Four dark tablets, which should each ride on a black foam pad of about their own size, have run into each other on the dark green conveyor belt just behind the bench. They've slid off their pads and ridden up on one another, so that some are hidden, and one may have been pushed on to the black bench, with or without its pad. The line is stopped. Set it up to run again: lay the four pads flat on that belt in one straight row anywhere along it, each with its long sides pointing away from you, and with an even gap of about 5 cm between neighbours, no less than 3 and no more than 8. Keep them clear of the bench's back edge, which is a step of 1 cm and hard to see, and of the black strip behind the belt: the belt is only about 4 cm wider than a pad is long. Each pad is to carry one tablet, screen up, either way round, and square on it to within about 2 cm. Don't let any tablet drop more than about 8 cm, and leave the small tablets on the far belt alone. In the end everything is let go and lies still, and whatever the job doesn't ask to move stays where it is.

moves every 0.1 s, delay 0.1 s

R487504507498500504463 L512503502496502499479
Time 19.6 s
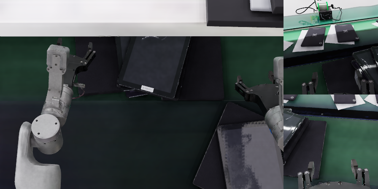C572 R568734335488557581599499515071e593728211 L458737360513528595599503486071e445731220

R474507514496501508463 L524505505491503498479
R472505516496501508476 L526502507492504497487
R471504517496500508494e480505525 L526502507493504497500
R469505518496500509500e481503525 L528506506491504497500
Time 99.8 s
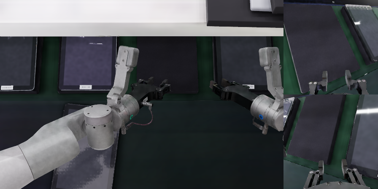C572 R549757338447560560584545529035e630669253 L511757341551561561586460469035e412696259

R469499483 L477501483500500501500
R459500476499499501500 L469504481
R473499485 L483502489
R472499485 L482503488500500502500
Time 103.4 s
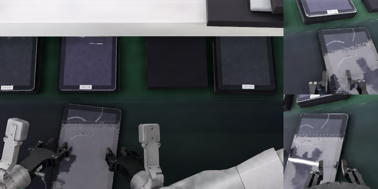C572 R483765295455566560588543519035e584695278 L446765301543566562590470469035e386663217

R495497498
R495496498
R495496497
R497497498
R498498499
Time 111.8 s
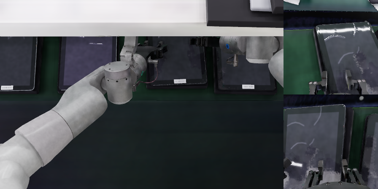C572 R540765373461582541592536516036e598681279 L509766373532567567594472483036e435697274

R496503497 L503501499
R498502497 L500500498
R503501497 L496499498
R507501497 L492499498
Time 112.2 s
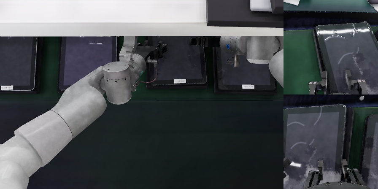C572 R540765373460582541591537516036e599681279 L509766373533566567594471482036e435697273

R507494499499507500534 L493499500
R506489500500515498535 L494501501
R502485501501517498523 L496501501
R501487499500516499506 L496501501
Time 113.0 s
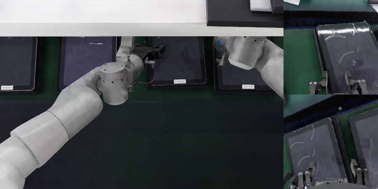C572 R542755375481582554592535480070e602681277 L508766372534566567594471481035e433697273

R495509501499512499500 L500495500499501498536
R499510499499507499500e489516499 L502492499498503497536
R501509498499505499500e493516497 L502490499499503497524
R501511496498505500500 L503491499499503498506
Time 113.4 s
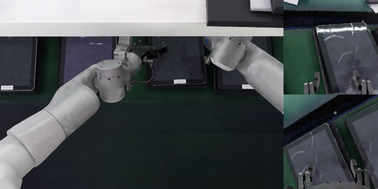C572 R540756377490581558589534468070e597685278 L507765372537566565593468480064e432696273

R501509498499505499500 L502493499499503498500
R502507499500505499500 L502492500499503498500
R502507499500504499500 L502492499499503498500
R503507499499503499500 L502493500
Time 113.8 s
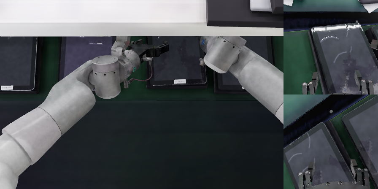C572 R540758376494581558586534462070e595688278 L509761371542566562591465476070e430695273

R503505499e497508498 L501497500
R503503498e499507497
R502505497
R502504498
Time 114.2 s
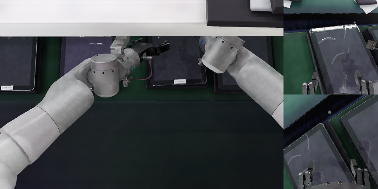C572 R540759377495581558585533460070e593689278 L509760371543566562590464475070e430694273

R502503498
R502503498
R501502499
hold
hold
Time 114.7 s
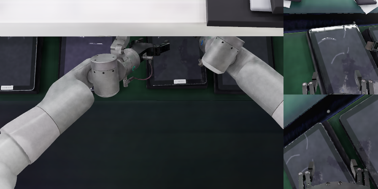C572 R540759376496582557585533460070e593690277 L509760371543566562590464475070e430694273

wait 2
R500507500 L501507501499501499500
R500514499500501500500 L501514501
R500515499 L500516500
R499513500 L500516499
R500510501 L501512499
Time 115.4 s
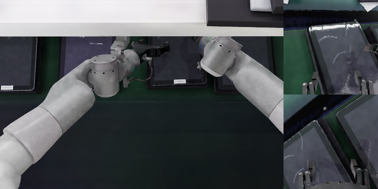C572 R540764376496582557585533459070e592691277 L509764372545566561589463475070e432695273

R500509500 L501511499
R495504500 L507506499
R489501500 L511503499
R490499501 L510502499
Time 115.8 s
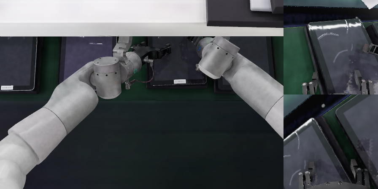C572 R540767376497582557585532458070e591692277 L511767372544566561590463475070e434696274

R490499501 L508501499
R491494500 L507496498
R491490500 L507492498
R485490497 L500492494
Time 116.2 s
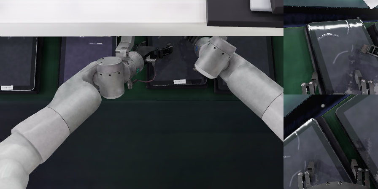C572 R539767376498582557585531457071e589692278 L511767372543567561590464476071e435697274

R479490495 L494492491
R474494493 L489496490
R473498492 L488499490
R481502494 L496502494
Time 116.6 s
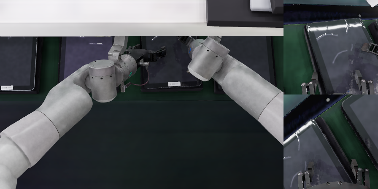C572 R534766373498582557585531457071e588693278 L506766369543567561590464476071e429696272

R488504498 L504505497
R495501500 L505503498
R498499501 L503500498
R503497501 L498499498
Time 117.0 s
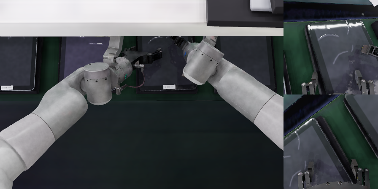C572 R532767372498582557585531458072e587693278 L504767368543566561590464476071e427696271

R508496500 L493498498
R507485500 L494487498
R504475501 L496477499
R502465498 L497467497
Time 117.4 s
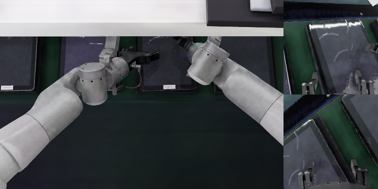C572 R534765371497582556585532458071e591692277 L502764367544566560590463475071e424695270

R504461493 L495464492
R508455485 L492459483
R510451479 L491454476
R510464481 L491468477
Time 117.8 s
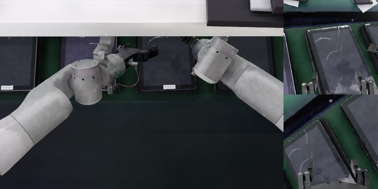C572 R536749366497583556585532458071e598688276 L500749362544566560590463475071e416690267

R509479485 L492483483
R508489487 L493493486
R506491491 L494494490
R505494492 L495495491
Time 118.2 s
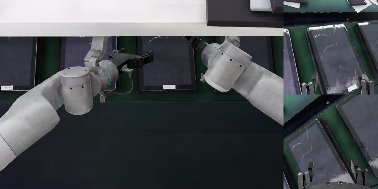C572 R539742360496582557585532459071e605685273 L498741355544566561589463475071e410686263

R504494494 L496496493
R504495495 L497498494
R503495495 L497498494
R503495495 L496497494
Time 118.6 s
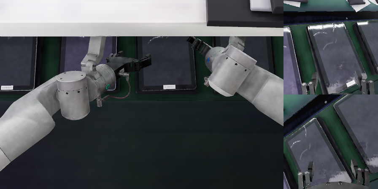C572 R540740356496582557585532459071e608685272 L496739352544566561589463474071e407685260

R503495495 L496497495
R503496497 L498499497
R501498499e504494500
Re502494501
